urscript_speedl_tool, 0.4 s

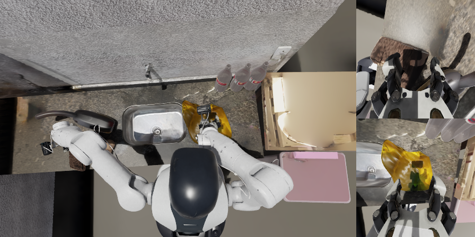R 103 1145 204, 7 83 55, 98 -15 11, 74. L -739 1240 87, -44 88 -16, -39 -3 92, 70. Camera 1357, -6 98 19, 100 6 0

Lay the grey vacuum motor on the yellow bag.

speedl(in_tool([-0.002, 0.052, -0.009, 0.05, 0.01, -0.02]), a=5) # right
rq_move(95) # right
speedl(in_tool([0.003, 0.020, -0.018, -0.05, 0.00, 0.03]), a=5) # left
rq_move(106) # left
